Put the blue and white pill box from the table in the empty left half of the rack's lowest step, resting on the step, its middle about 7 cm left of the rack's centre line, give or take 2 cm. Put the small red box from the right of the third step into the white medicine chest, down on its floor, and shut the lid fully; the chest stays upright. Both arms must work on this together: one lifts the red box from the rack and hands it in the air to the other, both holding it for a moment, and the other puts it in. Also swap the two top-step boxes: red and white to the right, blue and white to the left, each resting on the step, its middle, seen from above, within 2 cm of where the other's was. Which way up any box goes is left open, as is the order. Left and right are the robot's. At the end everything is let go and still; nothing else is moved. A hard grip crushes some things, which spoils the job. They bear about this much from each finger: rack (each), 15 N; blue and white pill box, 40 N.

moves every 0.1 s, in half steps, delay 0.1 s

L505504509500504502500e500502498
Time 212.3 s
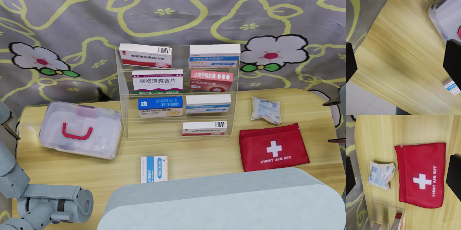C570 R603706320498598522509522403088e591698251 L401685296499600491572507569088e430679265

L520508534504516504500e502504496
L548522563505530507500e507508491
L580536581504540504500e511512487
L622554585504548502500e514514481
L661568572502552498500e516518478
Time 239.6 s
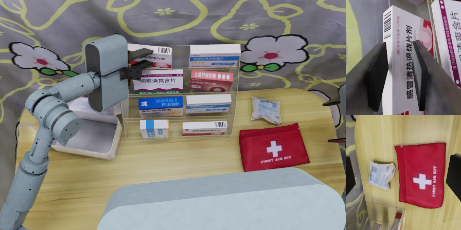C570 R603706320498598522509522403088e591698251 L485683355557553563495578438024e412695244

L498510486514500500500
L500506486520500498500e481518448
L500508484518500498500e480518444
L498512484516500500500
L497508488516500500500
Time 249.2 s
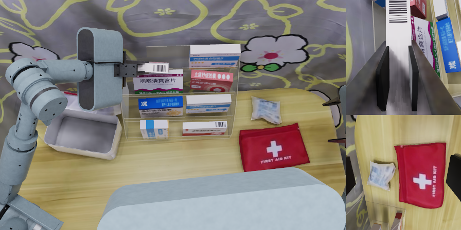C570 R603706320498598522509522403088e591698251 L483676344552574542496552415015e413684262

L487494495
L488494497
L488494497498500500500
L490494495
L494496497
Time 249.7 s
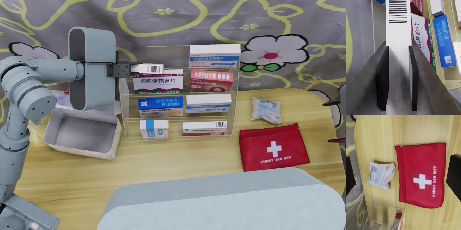C570 R603706320498598522509522403088e591698251 L480674342552575541496550414015e411683263

L494496497
L492496497
L492496497498500500500
L494498497e508498503
L496496500e510500501
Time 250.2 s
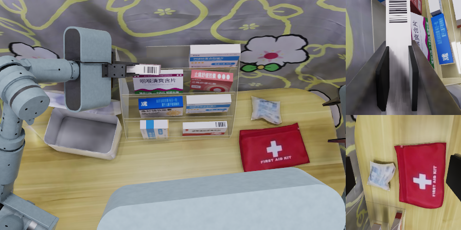C570 R603706320498598522509522403088e591698251 L477673341552575540496549413015e410683263

L496496498
L496498498
L496498500
hold
L498498500498500500500
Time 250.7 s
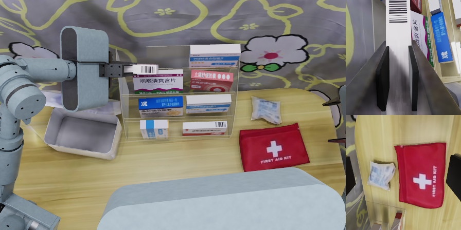C570 R603706320498598522509522403088e591698251 L476673341552575540496549413015e411683263

L496498498
L496496498
L496498498
L496498500
L496498500
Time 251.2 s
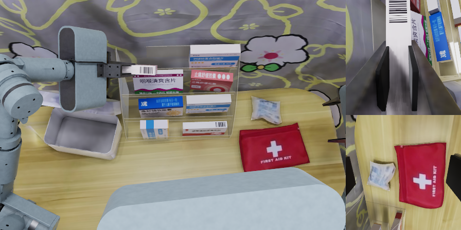C570 R603706320498598522509522403088e591698251 L476672341553575540496549413015e411683263

L496498498
L496498498
hold
hold
hold
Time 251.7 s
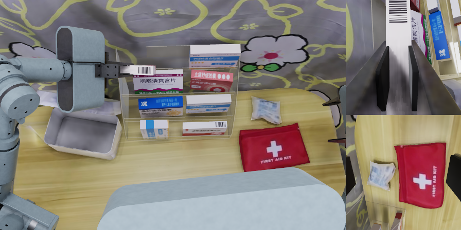C570 R603706320498598522509522403088e591698251 L475672340552575540496549413015e410683263

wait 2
R499498508504502498500e502500498
R497490532513504495500e510502497
R487478561525506493500e519504494
R475466584535508492500e527506491
R454456594543506493500e532506485
R430448593547502497500e534506482
